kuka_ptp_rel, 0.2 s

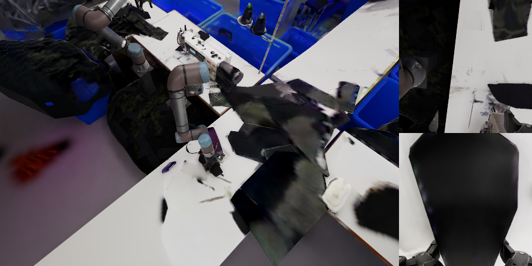R joints -32 -60 117 -169 -79 -25, -168 -896 18, -3 -42 -91, 100 -8 0, 82. L joints 102 -118 103 -75 -107 94, 261 384 397, 4 -30 -95, 99 14 0, 88. Camera -502 -1123 1360, 30 34 -89, 74 -67 -1

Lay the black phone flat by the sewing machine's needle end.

R: PTP_REL {A1 0.02, A2 -0.58, A3 -0.13, A4 0.70, A5 0.00, A6 0.02}
R: GRIP(41.8)
L: PTP_REL {A1 -0.10, A2 -0.03, A3 0.06, A4 -0.07, A5 0.08, A6 -0.19}
